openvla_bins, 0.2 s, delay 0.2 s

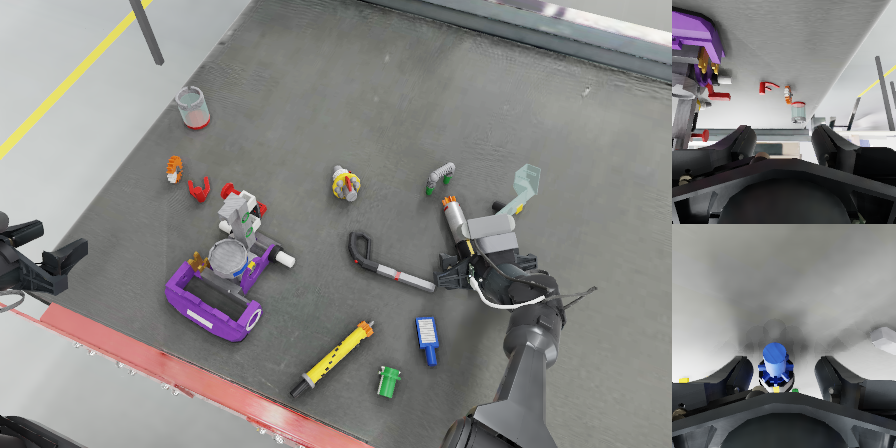R 224 58 817, -14 -21 97, -98 17 -11, 55. L -387 22 658, 31 -37 87, -92 -33 19, 53. Camera 760, 0 -49 -87

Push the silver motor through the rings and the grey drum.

128 128 128 128 128 128 166 128 128 128 128 128 128 160
